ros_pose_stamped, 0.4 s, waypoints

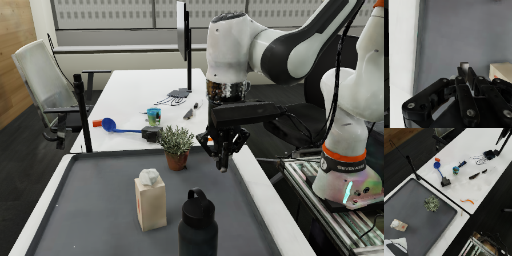R 400 122 212, 0 -1 -100, 98 18 0, 13. Camera 550 759 593, -11 -91 -40, -99 12 0
pose: {position: {x: 0.3997, y: 0.1215, z: 0.2121}, orientation: {x: 0.642, y: 0.767, z: -0.003, w: 0.001}}
gripper: {position: 0.0130}

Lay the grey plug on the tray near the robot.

pose: {position: {x: 0.4005, y: 0.1217, z: 0.0763}, orientation: {x: 0.642, y: 0.766, z: -0.003, w: -0.001}}
gripper: {position: 0.0004}
